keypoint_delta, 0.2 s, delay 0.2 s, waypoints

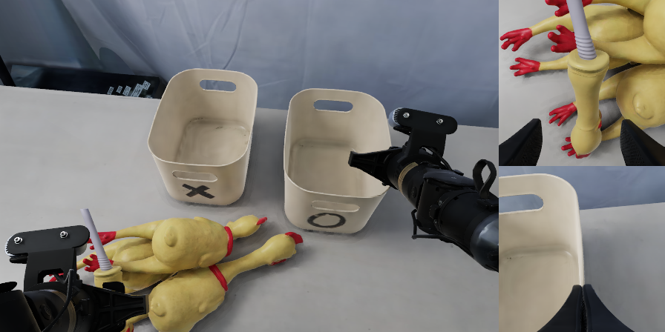R 239 505 412, 7 60 80, 98 9 -15, 3. L -201 499 160, -7 92 38, 99 1 14, 56. Camera 651, 0 79 61, 100 0 0

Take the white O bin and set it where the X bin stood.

R500502499464500505541505493 L503537519506499502497499501
